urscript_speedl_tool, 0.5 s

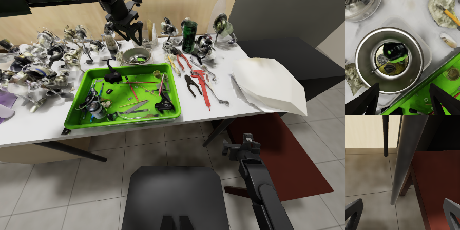R 304 517 161, 12 55 83, 99 -15 -4, 99. L -158 231 491, 15 97 22, 83 0 -56, 64. Base. Camera 356, 0 86 51, 100 -1 0

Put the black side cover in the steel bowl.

halt
